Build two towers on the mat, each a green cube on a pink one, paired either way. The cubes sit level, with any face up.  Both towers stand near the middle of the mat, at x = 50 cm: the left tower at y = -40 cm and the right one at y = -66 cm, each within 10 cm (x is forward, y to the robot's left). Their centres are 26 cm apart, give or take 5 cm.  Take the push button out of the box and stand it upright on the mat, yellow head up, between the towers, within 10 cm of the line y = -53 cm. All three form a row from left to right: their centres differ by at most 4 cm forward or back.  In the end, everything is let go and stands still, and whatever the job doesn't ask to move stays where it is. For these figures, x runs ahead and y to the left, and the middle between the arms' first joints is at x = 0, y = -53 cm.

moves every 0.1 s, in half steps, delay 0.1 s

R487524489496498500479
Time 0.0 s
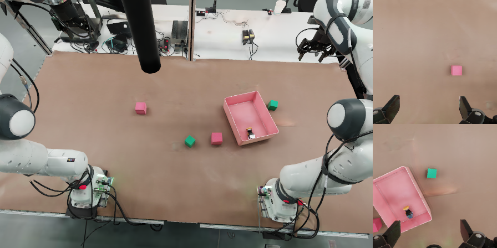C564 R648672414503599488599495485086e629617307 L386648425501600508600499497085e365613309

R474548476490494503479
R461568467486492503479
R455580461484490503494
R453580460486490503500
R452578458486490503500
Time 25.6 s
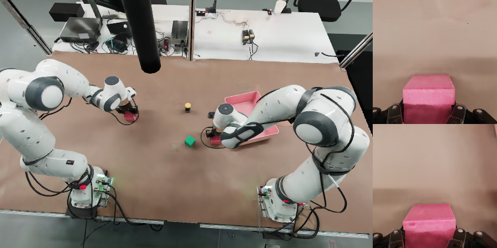C564 R546780360500600500600500501055e602624315 L407780403501600500600499498054e373623339

R506500498500500500460 L500504502500500500460
R506500498500500500460
R504500498
R504500498
R504498498
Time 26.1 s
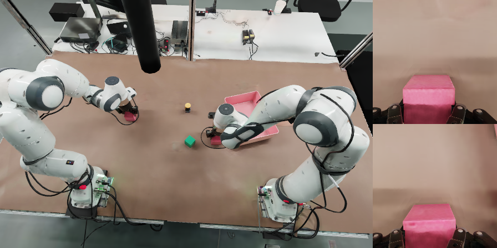C564 R546780360500600500600500501055e603624315 L407780403500600500600500497054e373623340

R504498498
R502472504 L510474503
R501446510 L518444505
R495434533 L545434510
R490428551498502500490 L569428509
R483432564 L583428505496500500490
R478448574 L591440503
R472462576496502500490 L593450503
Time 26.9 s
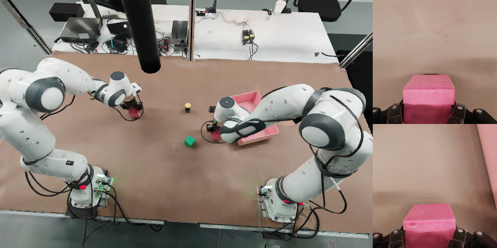C564 R547772368501600502600499499055e605622312 L416774408500600501600500496054e375623339

R468474579494502500490 L593460503496500500490
R465486583494502500490 L595474504
R465496587492502501490 L597484508
R465504591492502501490 L597492512
R465508593492500501490 L595496514
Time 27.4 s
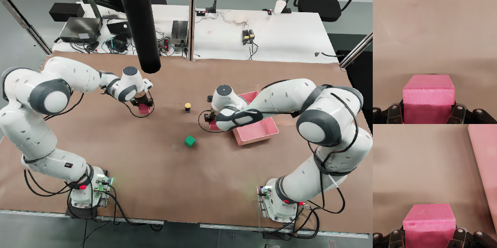C564 R544767382501600503600499496055e605624316 L434769410501600502600499496054e380625339

R465510595492500501490 L596496518496502502490
R465510593494500500490 L596496518
R465514593 L596498518
R467518593494500500490 L598500518496502502490
R469520593 L596502518
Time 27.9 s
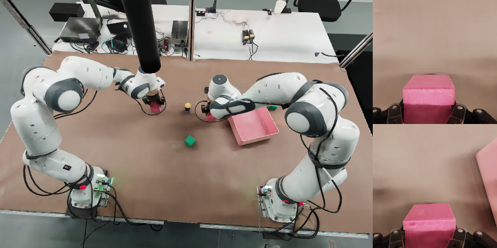C564 R540768397501600502600500494055e602631326 L452770414501600502600499495054e387631346

R471530585 L588510519
R474534574 L576516518496502502490
R477536560 L563516515
R480532550496498500490 L549514514
R481524538 L537504511
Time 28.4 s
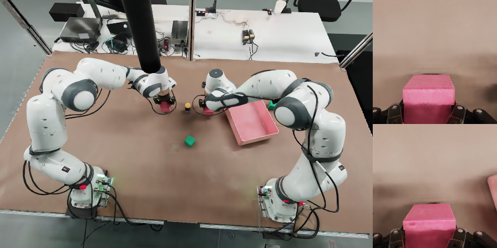C564 R537774410500600501600500492055e599639334 L467775417501600501600499494054e394639352

R484520527 L523502506
R487518519 L514500503
R489516515 L508498499
R491516513 L506498498
R491516513 L506498498
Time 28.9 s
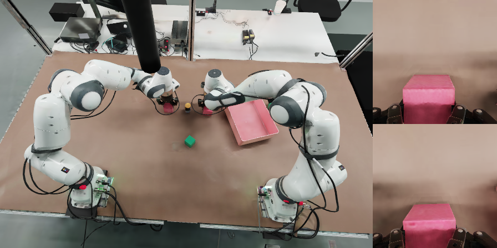C564 R536778412500600500600500492055e598643338 L470780419501600500600499494054e397644355

R489516513 L508502499
R489514513 L508506499
R487510513 L508504499
R487506513 L508504499
R487504513 L508504499
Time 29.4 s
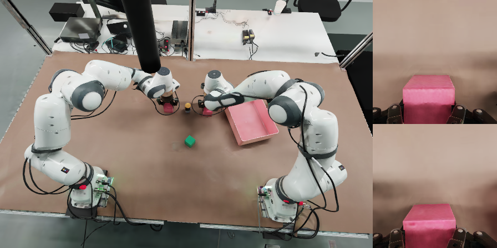C564 R537780412500600500600500492055e598644339 L470780419500600501600500494054e397644355

R487502513 L508504499
R487502513 L508504499
R487502513 L508504499
R489504511 L508504499
R493504509 L508504499
R496504504 L508504499
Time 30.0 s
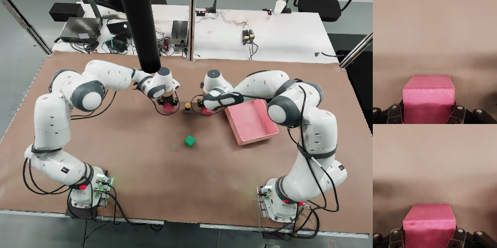C564 R535780414500600500600500493054e597645339 L470780419500600501600500494054e397644355

L508504497
L508504497
L508504497
L508504497
L508504497
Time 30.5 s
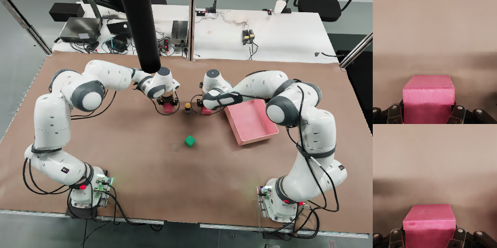C564 R535781414500600500600500494054e597646340 L470780419500600501600500494054e397644355

R502500498500500498532 L504502500498500500531
R502500498500500498532 L500500500498500500531
R502470498500500500532 L500482500498500500531
R502440498500500500524 L502462500498502500523
R506396500500502500513 L507428493498504498510
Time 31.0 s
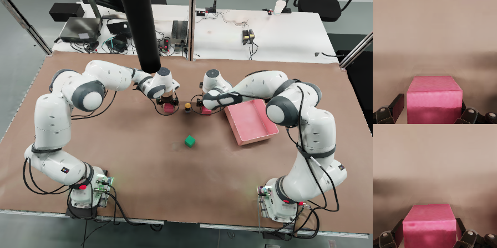C564 R535780415500600500600500494079e597646339 L470781419500600500600500494080e397645355

R512360495500504500500 L511402485
R523352488 L513396467496510500500
R535362481498508502500 L516398449496514500500
R544382476496508504500 L515406437496518500500
R566420475494508506500 L516428426494522500500
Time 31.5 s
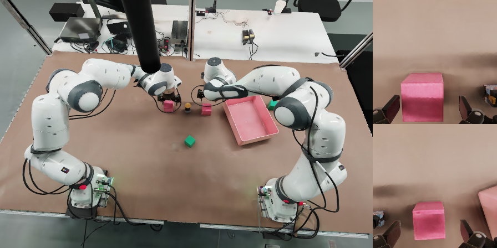C564 R538759418503600502600497492086e600638333 L474772418500600502600500492085e397642352

R582448473494508506500 L514446419494522500500
R594468474494508506500 L513460415494522500500
R600482474494508504500 L515466413496522502500
R598486474496506506500 L515468415496524502500
R596490476498506506500 L516468419498524500500
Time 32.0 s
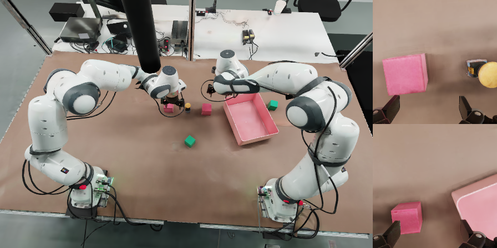C564 R553752419503600500599497488086e606631328 L480769408500600500598500482085e397638349

R568488476501506508500 L505466439498520500500
R569488480501506508500 L505466441500518500500
R571490480501506508500 L507468441500520500500
R583490483503508508500 L513468433502522500500
R565490485503506508500 L507468443502520500500
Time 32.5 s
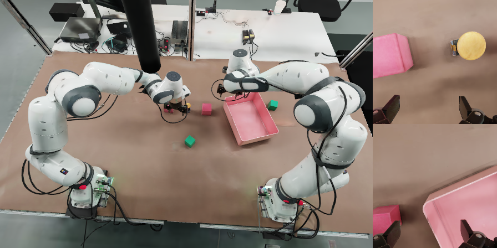C564 R568752419503600499599496486086e611628326 L485769398500600499596500473085e399638346

R569490484502506506500 L507468441502520500500
R571490484502506506500 L507466441500520500500
R581490485503508508500 L511468435500522500500
R563490485503508508500 L506466447500518500500
R567490485503508508500 L508468445502518500500
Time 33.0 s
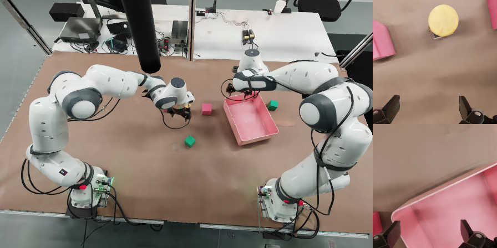C564 R583753420504600498598496483086e615626324 L490770389500600499594500465085e401637344

R571490486503506508500 L507468443502520500500
R581490485505506508500 L511470435502522500500
R561490485505506508500 L506468447502518500500
R565490485505508508500 L508470445502520500500
R567490485504508506500 L509470443500520500500
